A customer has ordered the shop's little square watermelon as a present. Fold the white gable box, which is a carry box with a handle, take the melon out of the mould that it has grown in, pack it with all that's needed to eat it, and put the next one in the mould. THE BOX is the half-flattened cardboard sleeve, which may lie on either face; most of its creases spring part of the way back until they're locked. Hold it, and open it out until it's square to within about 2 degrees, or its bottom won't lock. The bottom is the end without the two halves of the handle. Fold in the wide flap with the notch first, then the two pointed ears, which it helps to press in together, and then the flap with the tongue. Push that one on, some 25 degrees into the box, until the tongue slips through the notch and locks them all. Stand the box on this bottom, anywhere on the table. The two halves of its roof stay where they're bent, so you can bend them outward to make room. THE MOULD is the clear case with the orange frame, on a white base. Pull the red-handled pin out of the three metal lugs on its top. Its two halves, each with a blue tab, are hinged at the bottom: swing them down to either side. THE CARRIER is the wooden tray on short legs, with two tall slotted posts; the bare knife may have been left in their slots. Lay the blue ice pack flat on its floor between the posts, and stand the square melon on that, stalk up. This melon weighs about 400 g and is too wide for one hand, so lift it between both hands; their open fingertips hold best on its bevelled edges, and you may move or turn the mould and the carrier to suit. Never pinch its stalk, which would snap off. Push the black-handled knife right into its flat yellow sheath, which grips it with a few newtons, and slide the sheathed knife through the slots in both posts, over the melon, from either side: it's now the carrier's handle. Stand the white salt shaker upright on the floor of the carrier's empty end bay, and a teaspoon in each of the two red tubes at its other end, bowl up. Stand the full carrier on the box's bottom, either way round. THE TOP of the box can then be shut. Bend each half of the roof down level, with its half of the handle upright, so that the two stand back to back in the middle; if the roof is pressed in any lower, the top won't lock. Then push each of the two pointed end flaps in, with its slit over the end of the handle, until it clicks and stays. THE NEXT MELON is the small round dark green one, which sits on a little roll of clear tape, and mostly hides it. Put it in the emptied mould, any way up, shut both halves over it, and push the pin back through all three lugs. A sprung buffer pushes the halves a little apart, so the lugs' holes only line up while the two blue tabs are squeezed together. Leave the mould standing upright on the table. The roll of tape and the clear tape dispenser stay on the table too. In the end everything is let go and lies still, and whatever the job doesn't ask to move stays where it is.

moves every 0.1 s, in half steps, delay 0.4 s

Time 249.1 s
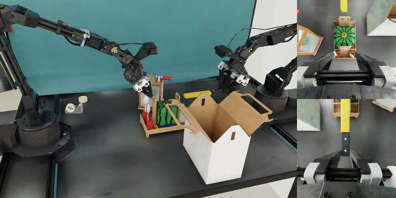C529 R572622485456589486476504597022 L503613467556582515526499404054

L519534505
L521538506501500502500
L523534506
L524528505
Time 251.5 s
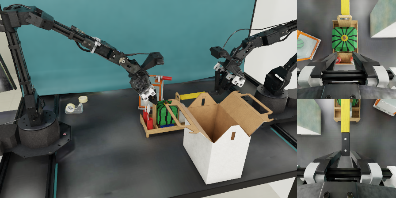C529 R567622483456588485476504597022 L508623468555582516527501404038

hold
R494500500
R488500499
R490500499
R490502497
R487502496
R487500496
R485500496
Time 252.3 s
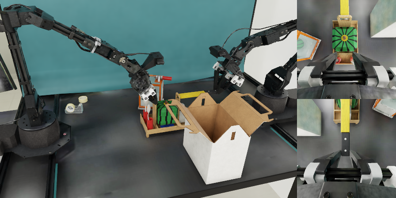C529 R566622483455588485476504597022 L508623469555582516527501404038

R483498493
R483498493
R483498493
R483498493
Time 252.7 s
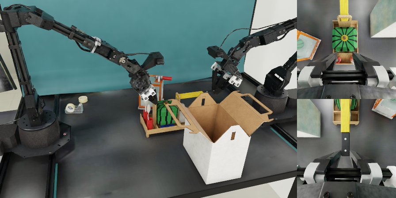C529 R564622483455588485476504597022 L508623469555582516527501404038

R483500493
R484498491
R483498493
R483498493
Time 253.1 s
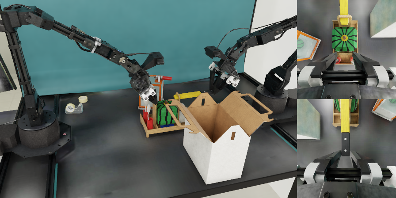C529 R561622482455588486476504597022 L508623469555582516527501404038

R483498493
R483498493
R483498493
R483498493
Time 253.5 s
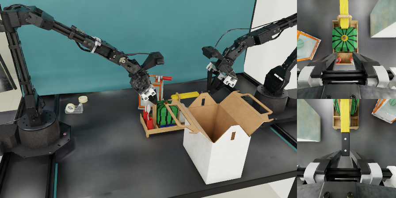C529 R559622482455588485476504597022 L508623469555582516527501404038

R483498493
R483498493
R483498493
R484498491
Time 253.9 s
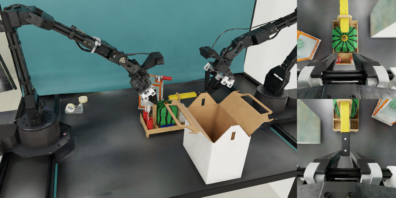C529 R556622481455588485476504597022 L508623469555582516527501404038

R485498494
R483498493
R483498493
R483498493
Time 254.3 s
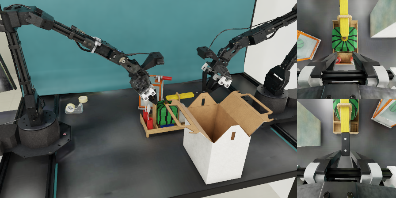C529 R554622480455588485476504597022 L508623469555582516527501404038

R485498494
R485500494
R485498494
R483496493
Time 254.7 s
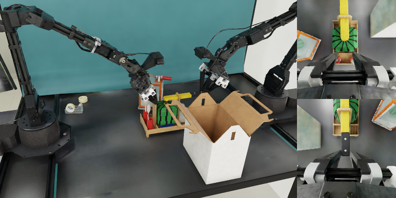C529 R551622479456588485476504597022 L508623469555582516527501404038

R484498491
R483496493
R483498493
R483498493
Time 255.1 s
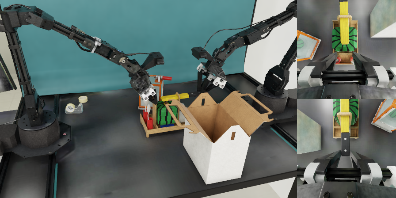C529 R549622479456588485476504597022 L508623469555582516527501404038

R483496493
R485498494
R485498494
R485498494
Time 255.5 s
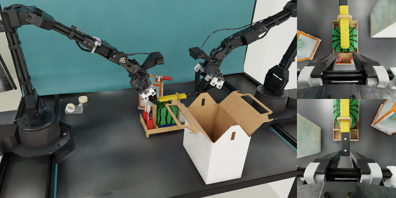C529 R546622478456588485476504597022 L508623469555582516527501404038

R485498494
R483496493
R485498494
R485496494
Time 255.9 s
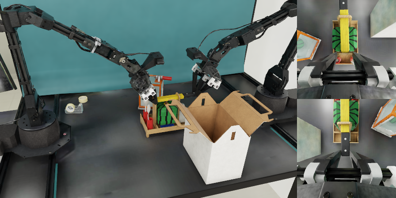C529 R543622477456588485476504597022 L508623469555582516527501404038

R483496493
R485496494
R483496493
R483496493
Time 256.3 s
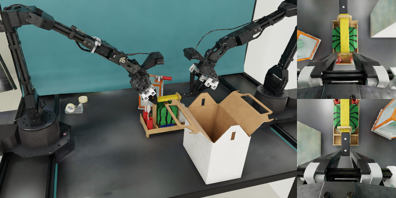C529 R541622477456588485476504597022 L508623469555582516527501404038

R485496494
R485496494
R483494495
R483494493
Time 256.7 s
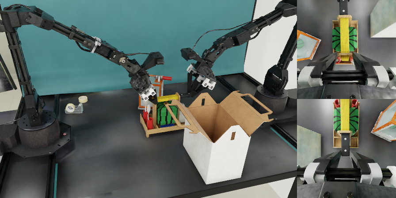C529 R538622476456589485476504597022 L508623469554582516527500404038

R483494493
R485494494
R487494496
R491494495
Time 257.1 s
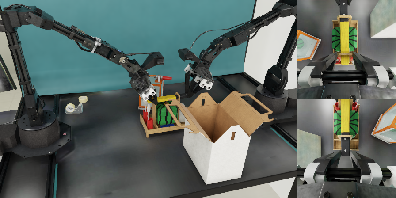C529 R536622475456589485476504597022 L508623469554582516527500404038

R495492496
R499494498
R499492498
R498492499
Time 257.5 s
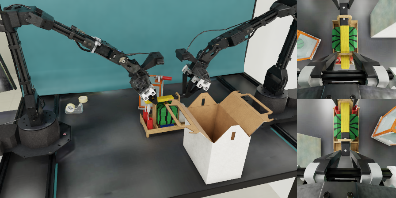C529 R533622475456589485476504597022 L508623469554582516527500404038

R498494499
R498494499
R499494498
R499496498
R498494499
R498496499
R499496498
R498494499
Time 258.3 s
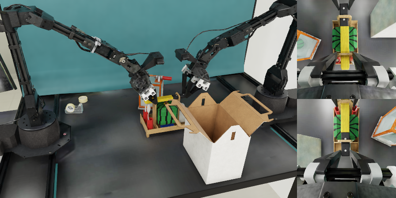C529 R533622475456589485476504597022 L508623469555582516527500404038

R500496500
R498496499
R499496498
R500496500499500502520 L500500500500500500519
R500496500499500502520 L498500499498498499519
R502478501500500500514 L481484495498498499512
R504464499 L464464494
R490450497500500500500 L441470481501500498500
R477448494499500502500 L424488468502502494500
